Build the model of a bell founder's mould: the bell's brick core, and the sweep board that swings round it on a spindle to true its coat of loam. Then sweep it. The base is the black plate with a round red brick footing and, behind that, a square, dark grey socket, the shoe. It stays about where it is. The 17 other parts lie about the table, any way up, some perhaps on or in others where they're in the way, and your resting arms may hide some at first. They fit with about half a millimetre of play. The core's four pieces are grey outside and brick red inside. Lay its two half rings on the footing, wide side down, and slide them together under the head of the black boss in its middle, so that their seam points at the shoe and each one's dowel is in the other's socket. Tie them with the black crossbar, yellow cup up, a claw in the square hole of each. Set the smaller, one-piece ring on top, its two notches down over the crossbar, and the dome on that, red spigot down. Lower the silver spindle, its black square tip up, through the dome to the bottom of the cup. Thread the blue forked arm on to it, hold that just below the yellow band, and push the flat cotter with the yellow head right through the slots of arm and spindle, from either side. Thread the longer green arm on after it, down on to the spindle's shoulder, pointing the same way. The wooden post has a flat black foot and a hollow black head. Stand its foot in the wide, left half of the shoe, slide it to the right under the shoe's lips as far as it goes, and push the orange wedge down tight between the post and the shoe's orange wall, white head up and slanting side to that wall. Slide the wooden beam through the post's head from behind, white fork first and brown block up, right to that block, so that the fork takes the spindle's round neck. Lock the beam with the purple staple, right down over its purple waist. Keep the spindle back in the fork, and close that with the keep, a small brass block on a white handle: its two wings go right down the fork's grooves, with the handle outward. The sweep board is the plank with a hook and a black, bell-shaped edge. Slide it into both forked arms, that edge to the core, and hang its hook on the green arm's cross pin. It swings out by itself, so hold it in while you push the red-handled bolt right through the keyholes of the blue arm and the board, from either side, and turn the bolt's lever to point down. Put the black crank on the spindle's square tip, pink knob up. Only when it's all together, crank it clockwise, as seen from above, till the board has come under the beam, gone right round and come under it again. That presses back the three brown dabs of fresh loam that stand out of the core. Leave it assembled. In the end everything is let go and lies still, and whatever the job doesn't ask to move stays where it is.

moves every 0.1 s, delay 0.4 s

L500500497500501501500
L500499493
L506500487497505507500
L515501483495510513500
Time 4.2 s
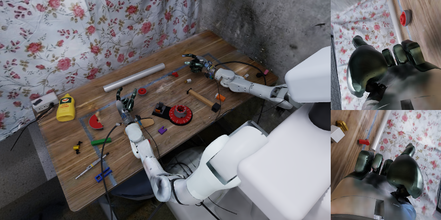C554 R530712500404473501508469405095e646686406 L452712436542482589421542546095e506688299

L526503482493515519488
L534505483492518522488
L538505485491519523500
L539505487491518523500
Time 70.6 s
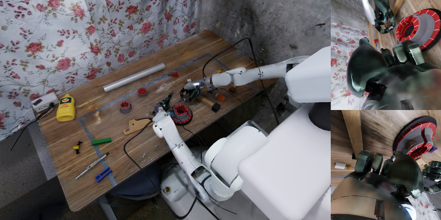C554 R530741441450572452560489421000e660661428 L507719432559502581467592521054e540697305

hold
R497501495
R496500491
R496500488
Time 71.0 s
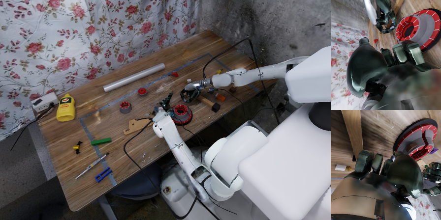C554 R530741441450572452560489421000e659661428 L507719432559502581467592521054e540697305

R496500489
R496500491
R497500493
R498500494
R498500495
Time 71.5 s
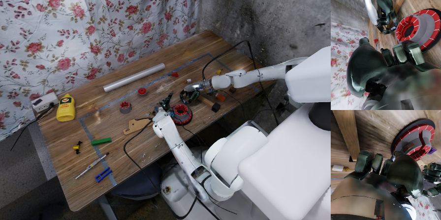C554 R528742437450572452560489421000e659662427 L507719432559502581467592521054e540697305

R498500495
R498499495
R498500494
R498500494
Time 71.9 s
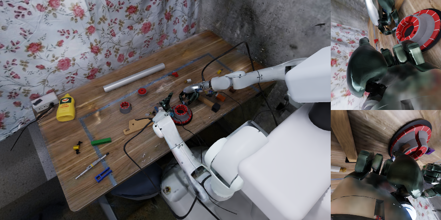C554 R528742436450572452560489421000e658663427 L507719432559502581467592521054e540697305

R498500494
R499500495
R499500496
R499501497
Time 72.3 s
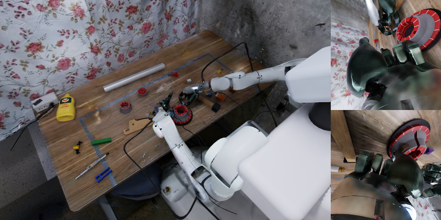C554 R527741434450572452560489421000e658664427 L507719432559502581467592521054e540697305

R501501501
R503500505
R505500509
R505500512
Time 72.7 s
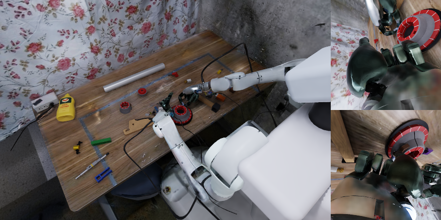C554 R527741433450572452560489421000e658664427 L507719432559502581467592521054e540697305

R504500511
R503499510
R503499510
R503499510
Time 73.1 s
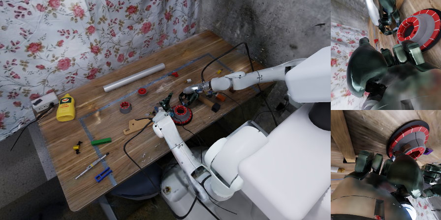C554 R528742435450572451561489421000e658663427 L507719432559502581467592521054e540697305

R503499509
R502499506
R501499504
R500499502
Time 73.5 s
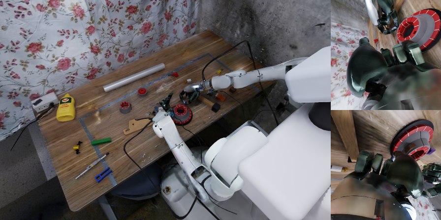C554 R529742438450572451561489421000e659662427 L507719432559502581467592521054e540697305

R500499502
hold
hold
hold
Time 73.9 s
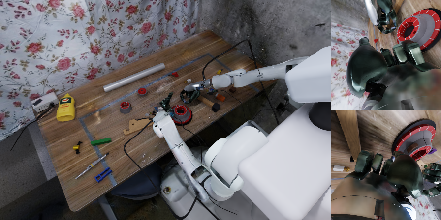C554 R529741440450572452561489421000e659662428 L507719432559502581467592521054e539697304

hold
L496500496500501501500
L492499492499502503500
L477498482497508510500
L465498475496513517500
L455501472495516523534
L456503473494517524534
L456505473493518525518
L456505474493518525500e436454472
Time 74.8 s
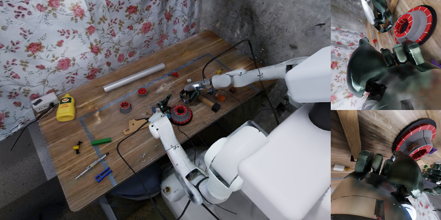C554 R529741440450572452561489421000e659662428 L498719424568515572456587523062e524693297

L457506475493519525500e444452476
L457507474493519525500
L459506475494518524500
L460506475494518524500
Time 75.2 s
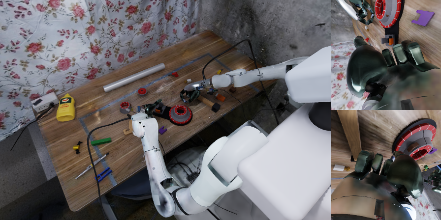C554 R529741440450572452561489421000e659662428 L484719416574540555438573530087e503683288

L460507475493518524500
L460507476493518524500
L461507477493518523500
L461507476493518523500
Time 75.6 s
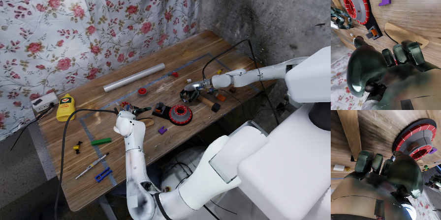C554 R529741440450572452561489421000e659662428 L468721406566568532426552543088e487666281

L460507476494518523500
L460507476494517523500
L460508476494517523500
L462507477494518523500
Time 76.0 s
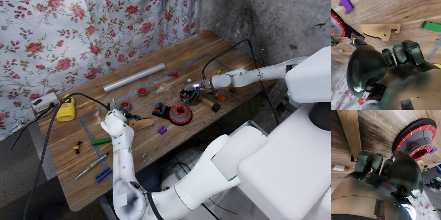C554 R529741440450572452561489421000e659662428 L453723397544589510425531559088e481655278

L461508477494518523500e500494496
L461508477494517523500e501498496
L462510477494516522500
L463511476493517521500
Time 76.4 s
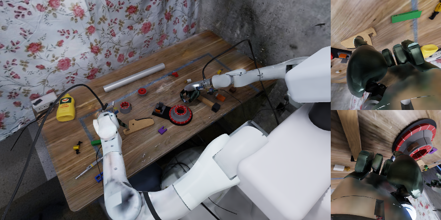C554 R529741440450572452561489421000e659662428 L435726387508600494438510578088e479648275

L462511475493517522500
L460510476494517522500
L460512476494517522500e503505496
L460514475493517522500e504510497
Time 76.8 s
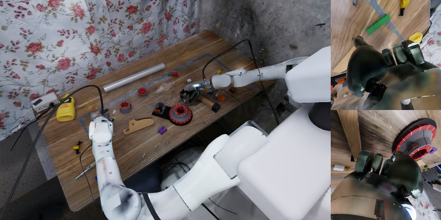C554 R529741440450572452561489421000e659662428 L419729379472595488458499591088e479645274

L465515478495514518500
L468516480496512516500
L476515486497508511500
L484512492498504505500
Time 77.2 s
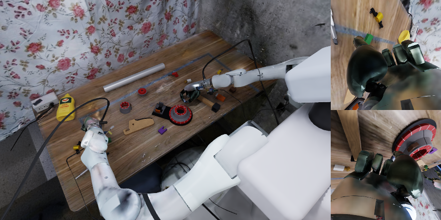C554 R529741440450572452561489421000e659662428 L404731372443582491481497598088e479645273

L491506498
L494502499e503510502
L498501500e503509500
hold
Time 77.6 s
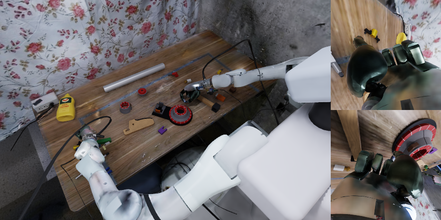C554 R529741440450572452561489421000e659662428 L394736366429571496494500600088e480649274

L500502499
L501503499
L501502499
hold
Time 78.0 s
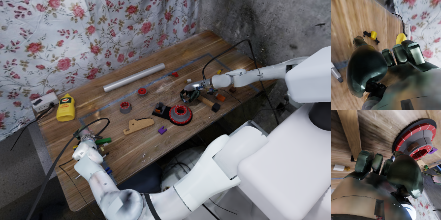C554 R529741440450572452561489421000e659662428 L393736366429571496494499600088e480651275

hold
hold
L494506500
L488511500499500501500
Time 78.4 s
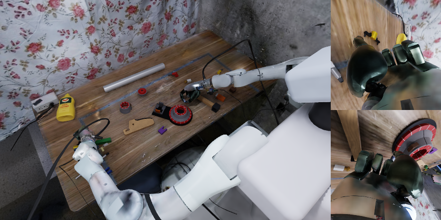C554 R529741440450572452561489421000e659662428 L393737366429571496494499600088e480651276

L483516500
L480516502
L482513501
L486509502
L490505502
